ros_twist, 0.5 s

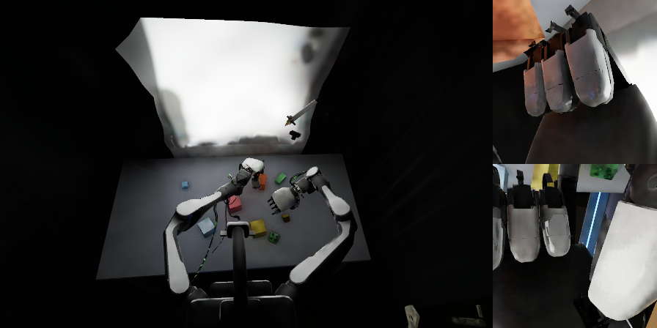R 381 -215 51, -41 -13 -90, 30 -95 0, 49, tips 39 112 70, 42 37 76, 26 76 4, 40 74 -8, 53 73 -26. L 546 -113 45, -21 -71 -67, 96 -27 -1, 50, tips 35 -110 72, 35 -34 76, 20 -73 12, 33 -72 -2, 47 -71 -15. Camera -119 -6 1283, 53 -3 -85, -6 -100 0

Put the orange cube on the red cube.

right_twist: {linear: {x: 0.000, y: 0.000, z: 0.000}, angular: {x: 0.00, y: 0.00, z: 0.00}}
right_gripper: {position: 0.047}
right_thumb: {thumb_x: 0.000, thumb_y: 0.000, thumb_z: 0.000}
right_index: {index_x: 0.000, index_y: 0.000, index_z: 0.000}
right_middle: {middle_x: 0.000, middle_y: 0.000, middle_z: 0.000}
right_ring: {ring_x: 0.000, ring_y: 0.000, ring_z: 0.000}
right_little: {little_x: 0.000, little_y: 0.000, little_z: 0.000}
left_twist: {linear: {x: -0.072, y: 0.077, z: 0.099}, angular: {x: -0.01, y: 0.00, z: 0.03}}
left_gripper: {position: 0.003}
left_thumb: {thumb_x: 0.000, thumb_y: 0.000, thumb_z: 0.000}
left_index: {index_x: 0.000, index_y: 0.000, index_z: 0.000}
left_middle: {middle_x: 0.000, middle_y: 0.000, middle_z: 0.000}
left_ring: {ring_x: 0.000, ring_y: 0.000, ring_z: 0.000}
left_little: {little_x: 0.000, little_y: 0.000, little_z: 0.000}
